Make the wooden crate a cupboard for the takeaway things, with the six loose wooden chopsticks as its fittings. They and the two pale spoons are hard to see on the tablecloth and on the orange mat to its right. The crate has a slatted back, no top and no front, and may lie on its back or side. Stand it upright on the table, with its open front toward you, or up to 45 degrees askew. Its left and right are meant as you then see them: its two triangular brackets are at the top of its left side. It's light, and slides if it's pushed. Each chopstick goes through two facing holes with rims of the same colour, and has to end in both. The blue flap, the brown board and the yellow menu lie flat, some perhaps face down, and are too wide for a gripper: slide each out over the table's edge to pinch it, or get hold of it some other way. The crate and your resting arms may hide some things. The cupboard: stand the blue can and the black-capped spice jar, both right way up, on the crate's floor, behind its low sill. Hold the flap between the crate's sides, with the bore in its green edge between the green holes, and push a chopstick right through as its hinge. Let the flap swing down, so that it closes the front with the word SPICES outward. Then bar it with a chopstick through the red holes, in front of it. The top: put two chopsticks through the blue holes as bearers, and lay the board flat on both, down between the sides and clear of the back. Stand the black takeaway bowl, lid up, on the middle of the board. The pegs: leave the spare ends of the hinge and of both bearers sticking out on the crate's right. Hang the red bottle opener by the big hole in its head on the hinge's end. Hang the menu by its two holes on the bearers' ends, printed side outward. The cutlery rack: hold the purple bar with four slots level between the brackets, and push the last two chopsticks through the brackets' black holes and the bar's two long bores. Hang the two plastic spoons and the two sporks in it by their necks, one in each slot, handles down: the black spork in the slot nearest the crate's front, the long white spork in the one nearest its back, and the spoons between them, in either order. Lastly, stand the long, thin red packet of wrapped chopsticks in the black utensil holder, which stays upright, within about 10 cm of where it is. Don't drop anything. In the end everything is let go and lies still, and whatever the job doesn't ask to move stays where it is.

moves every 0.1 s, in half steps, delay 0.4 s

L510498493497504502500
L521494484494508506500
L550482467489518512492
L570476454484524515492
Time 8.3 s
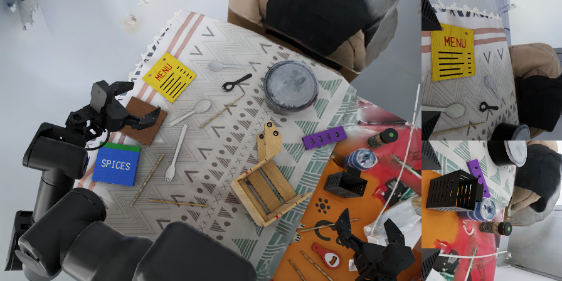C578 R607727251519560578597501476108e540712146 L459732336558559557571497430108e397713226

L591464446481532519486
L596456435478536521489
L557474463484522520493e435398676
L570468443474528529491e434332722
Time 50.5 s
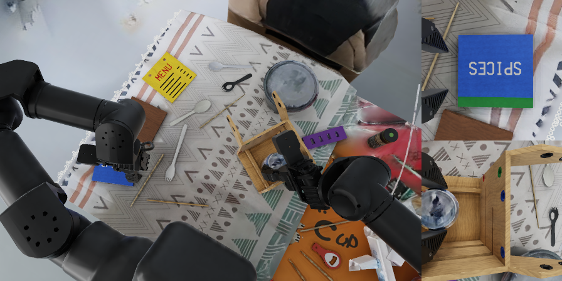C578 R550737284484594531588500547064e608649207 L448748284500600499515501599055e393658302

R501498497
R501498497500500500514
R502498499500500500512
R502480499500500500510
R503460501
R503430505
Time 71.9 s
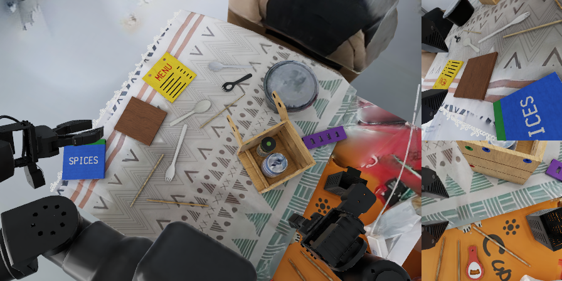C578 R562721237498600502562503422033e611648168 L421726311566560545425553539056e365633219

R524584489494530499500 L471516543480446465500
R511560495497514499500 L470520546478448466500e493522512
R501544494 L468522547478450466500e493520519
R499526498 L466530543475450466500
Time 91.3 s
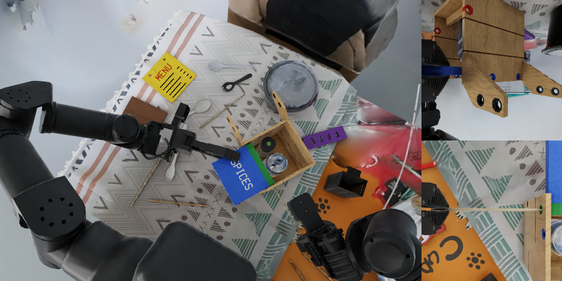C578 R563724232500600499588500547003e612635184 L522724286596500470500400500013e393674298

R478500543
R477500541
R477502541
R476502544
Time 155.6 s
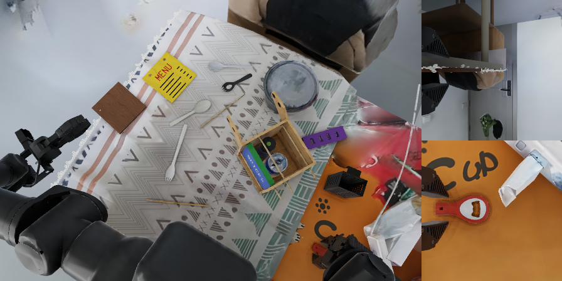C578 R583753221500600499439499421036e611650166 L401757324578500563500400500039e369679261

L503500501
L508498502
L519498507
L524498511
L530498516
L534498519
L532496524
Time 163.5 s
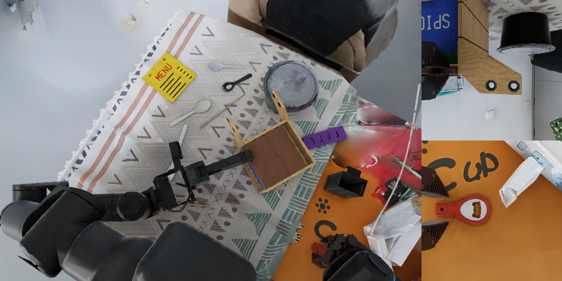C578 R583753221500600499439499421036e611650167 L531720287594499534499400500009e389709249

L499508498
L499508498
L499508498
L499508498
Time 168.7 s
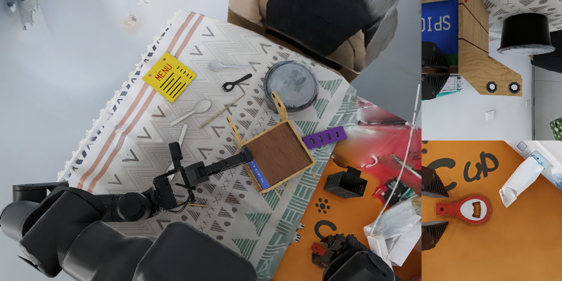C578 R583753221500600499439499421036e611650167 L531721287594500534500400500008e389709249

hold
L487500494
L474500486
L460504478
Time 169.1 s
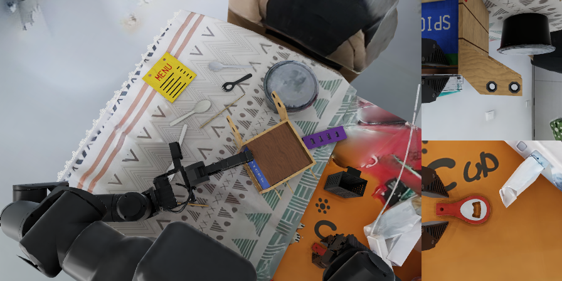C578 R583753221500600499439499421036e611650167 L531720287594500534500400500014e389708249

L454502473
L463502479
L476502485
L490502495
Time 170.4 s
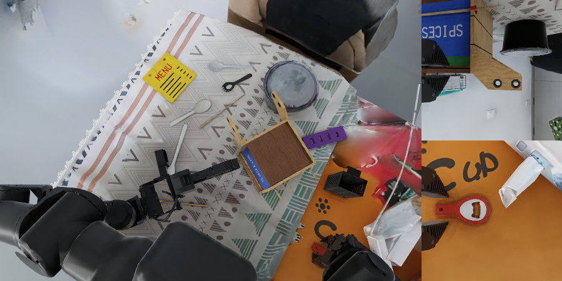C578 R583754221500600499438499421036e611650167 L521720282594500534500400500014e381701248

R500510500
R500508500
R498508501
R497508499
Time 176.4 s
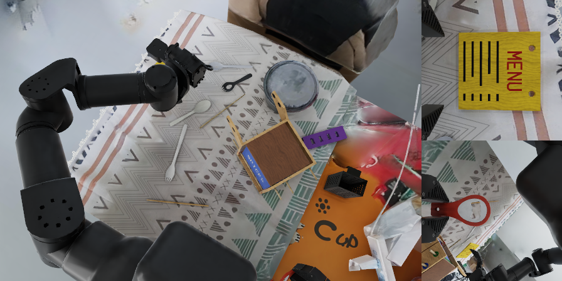C578 R554716216429539559530441575021e594636134 L485752347500600500564500577095e412675307

R494572575491532556490
R493574578492530558490
R487566573494524549490
R480558565495520539490e480606558
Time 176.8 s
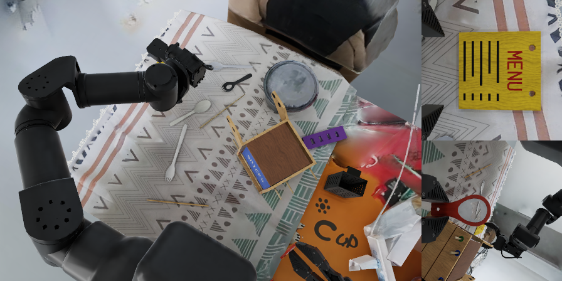C578 R556725231438519576568465564021e602651146 L485752347500600500564500577095e412674308

R478534547497510521490e481562526
R477516534498502508490
R489506524
R489500517
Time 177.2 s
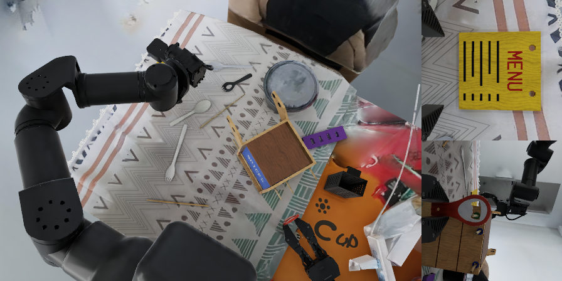C578 R556737248451502587587495549021e605672162 L485752347500600500564500577095e412674308

R494500509
R496498505
hold
hold
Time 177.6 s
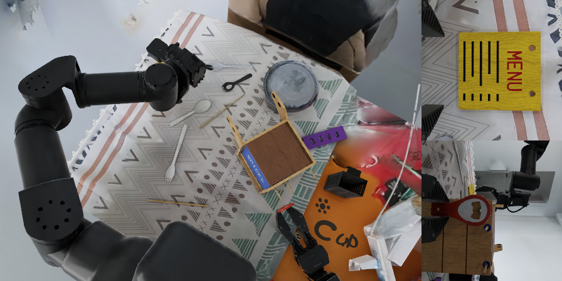C578 R553739252452501588588498548021e603678166 L485752347500600500564500577095e412674308

hold
hold
R498502504
R497502507
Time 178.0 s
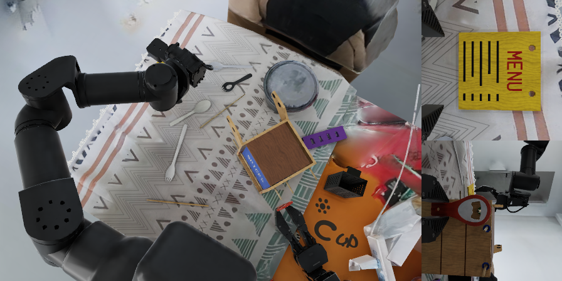C578 R552739253451501587587498549021e603679166 L485752347500600500564500577095e412674308

R493502514
R488502522
R484498530
R481498534
R481498534
R480498532
R486498523
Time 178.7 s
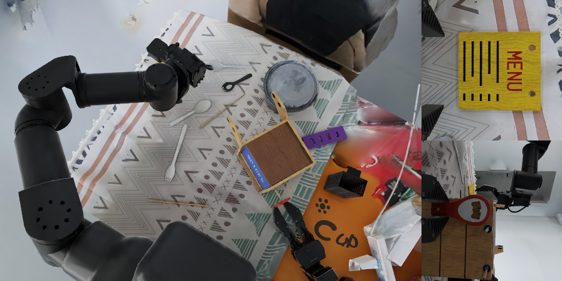C578 R550740257452502588588498548021e603679168 L485752347500600500564500577095e412674308

R491500515
R497502507
R499504503
hold
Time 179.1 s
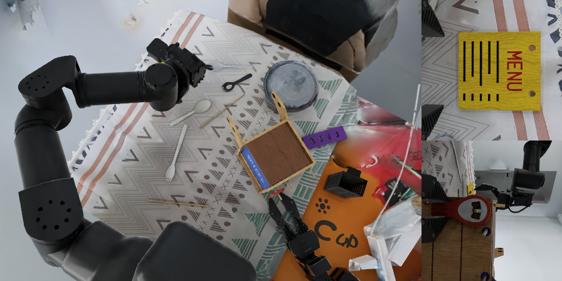C578 R547739263451501587587498549021e603681170 L485752347500600500564500577095e412674308

hold
hold
hold
hold
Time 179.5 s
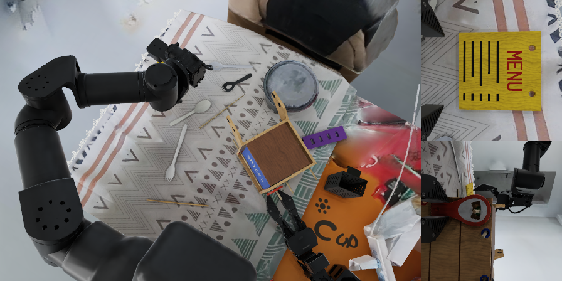C578 R546740263451501587587498549021e603681171 L485752347500600500564500577095e412674308

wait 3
R500500500500500500514
hold
R500500500500500500512
R499500498500500500505
R502500496
R502500492
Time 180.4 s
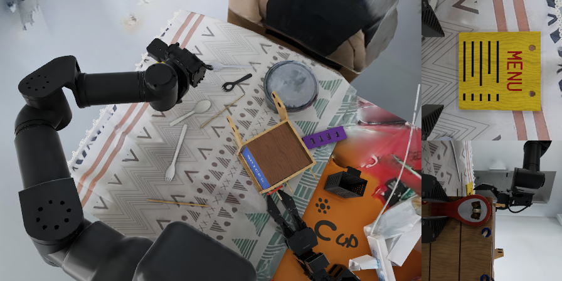C578 R547740264451501587587498549029e603682171 L485752347500600500564500577095e412674308

R515502471
R526502452
R532506443
R528506441
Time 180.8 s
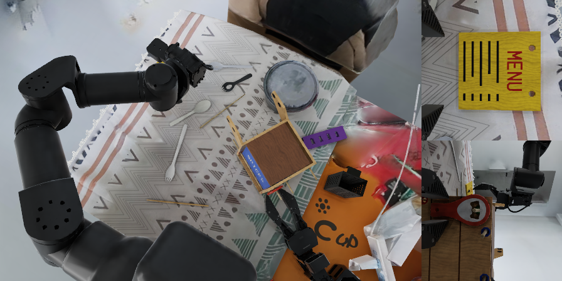C578 R547739263451501587587498549033e603681170 L485752347500600500564500577095e412674308

R521506458
R513506472
R506502487
R503504493
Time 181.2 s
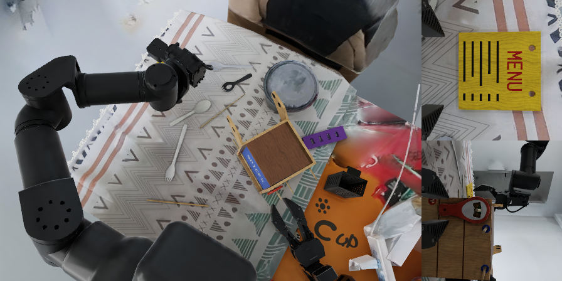C578 R552739254451500587587498549033e603680167 L485752347500600500564500577095e412674308

R500502496
hold
hold
hold
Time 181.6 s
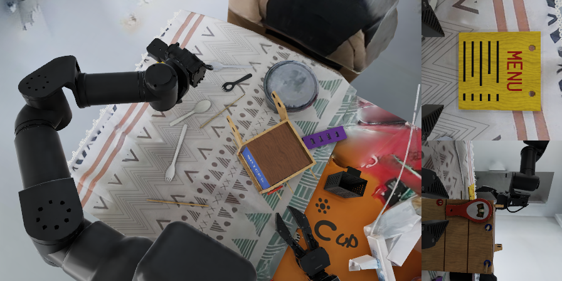C578 R554740250452501587587498548033e603679165 L485752347500600500564500577095e412674308

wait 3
L500508500
L500516500
L497536499
L498550497500500500500
L496550493
L498540494
L491524504
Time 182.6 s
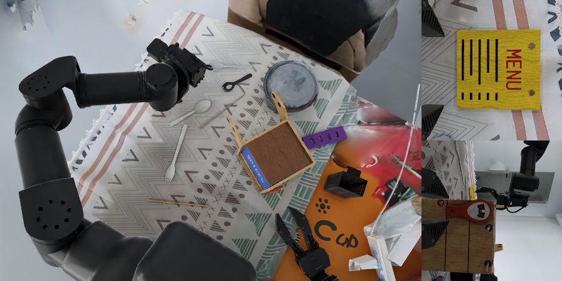C578 R554740250451501587587498549033e603679165 L486755348501600501564499577095e413675308

L482512509
L468504521
L461502528500502500500
L456502531501504502500
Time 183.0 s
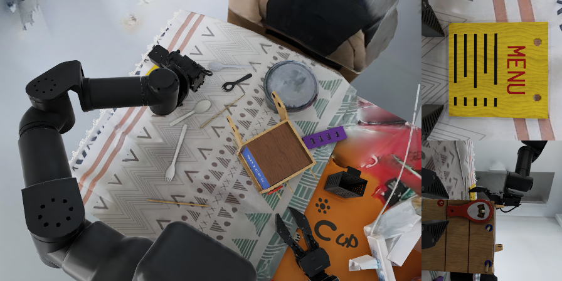C578 R554740250451501587587498549033e603679165 L485763347501600501564499577095e412677307

L456502531e474502489
L457502533500504500500e475504487
L455502534
L455500534500502500500
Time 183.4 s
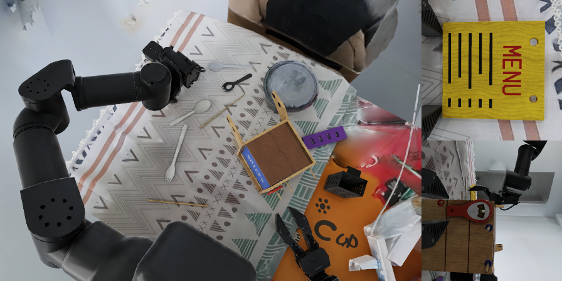C578 R554740250451501587587498549033e603679165 L478763352501600501566499575096e409676306

L460500531500504500500
L470500524
L479500516
L493500504
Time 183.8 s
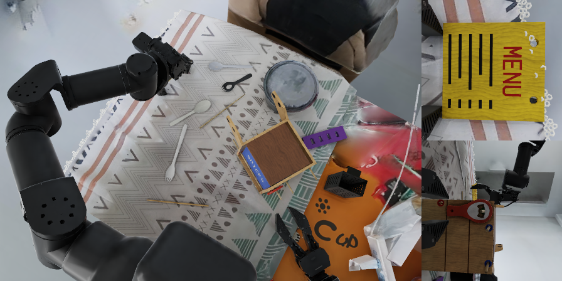C578 R554740250451501587587498549033e603679165 L470763359501600501568499573096e405676304

L499498498
L504480495
L507462493e493500497
L508446497e491496497
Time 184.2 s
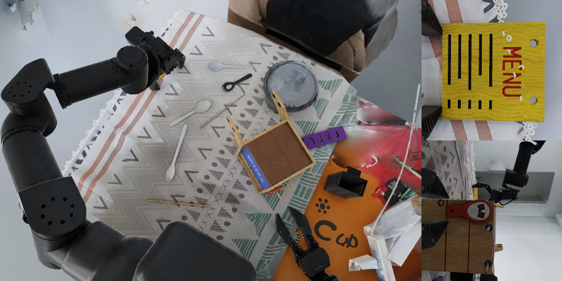C578 R554740250451501587587498549033e603679165 L466763362501600501569499572096e403674304

L504444500
L501458502
L504472502
L502488499
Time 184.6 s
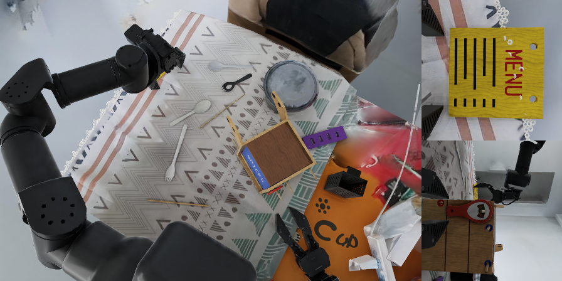C578 R554740250451501587587498549033e603679165 L467757360501600500569499572096e402674304

L500494500
hold
hold
hold
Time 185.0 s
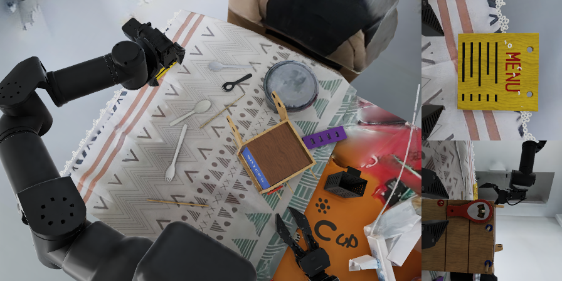C578 R554740250451501587587498549033e603679165 L468751361501600501569499572096e401672304

hold
hold
L494496506503496498500
L489492512507492493500
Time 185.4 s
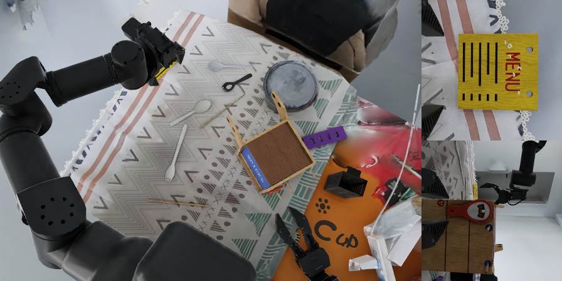C578 R554740250451501587587498549033e603679165 L467751361501600501569499572096e400672303

L472484527512482482495
L461480535519474474495
L445472548525466469491
L443470549526464466493
L438468552528464465491
L438466552528462465493e444534429
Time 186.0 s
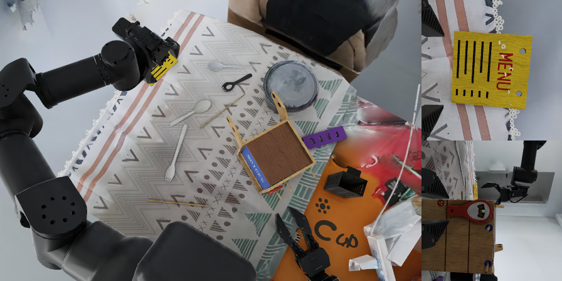C578 R554740250451501587587498549033e603679165 L463747367513599511558483580094e393669300

L433474544532464458491e441558405
L411474546541460452494e436578375
L377484527552464447488e432614315
L343496509560468445490e443634268
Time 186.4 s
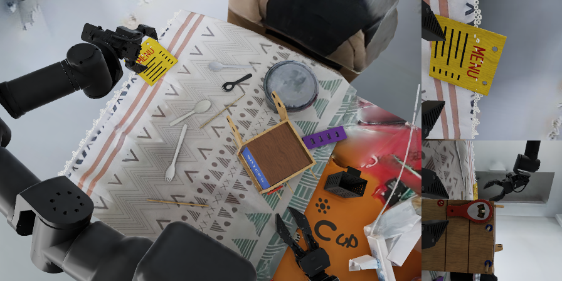C578 R554740250451501587587498549033e603679165 L455741376529590532534459585084e382667290

L307520478567476449485e456622240
L284542450571482459489e473586260
L321568433563496476485e494544344
L394572435558510486489e512528442
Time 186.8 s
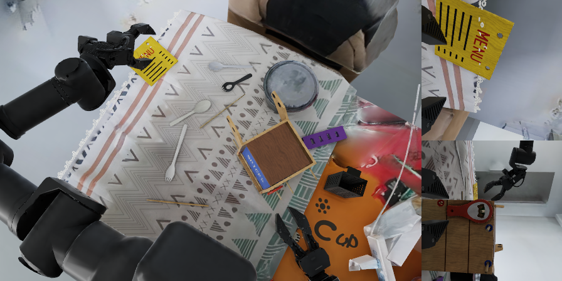C578 R554740250451501587587498549033e603679165 L456738380549571551513436576073e377680274

L448574457550514496485
L478572476547514503489
L494556487541514504488
L497548492532512505492
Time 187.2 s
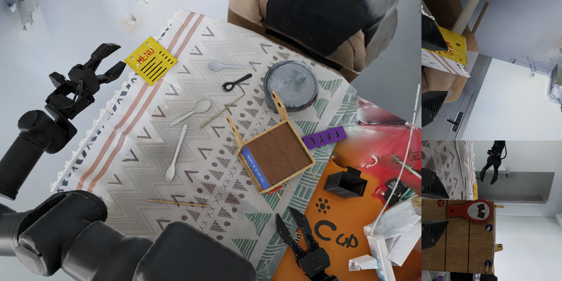C578 R554740250451501587587498549033e603679165 L427744372560525576494407536057e375695248

L498532497521508503494
L499524498513504501500
L499512498506502501500
L502508499
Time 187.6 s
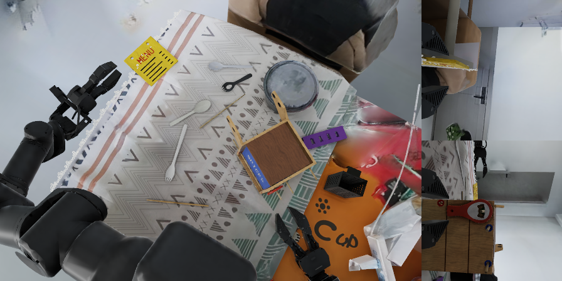C578 R554740250451501587587498549033e603679165 L425755368568503574499400505043e381700255

L501506497
L501504497
L501504497
L501504497
